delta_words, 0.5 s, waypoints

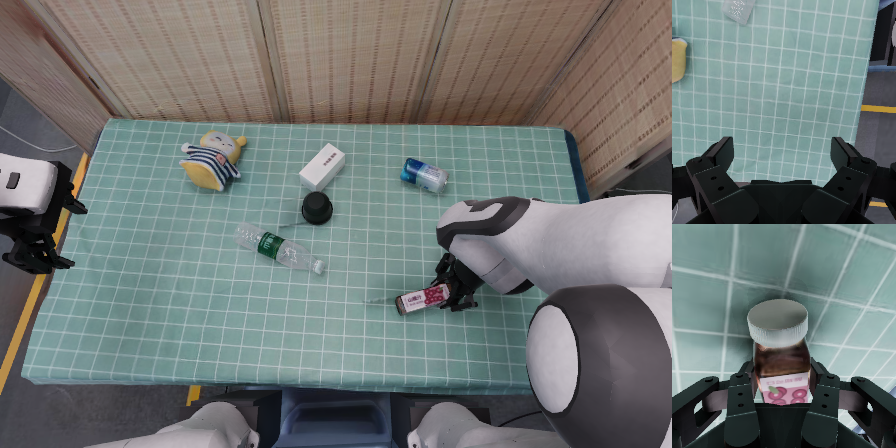R 240 862 161, -37 89 -27, 21 -20 -96, 40. L -437 553 199, 0 100 0, 3 0 -100, 85. Camera 889, -1 93 37, 100 1 0

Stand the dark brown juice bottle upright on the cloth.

R left 38 up 69 near 2 tipaway 4 tipright 18 close 40 L tipaway 0
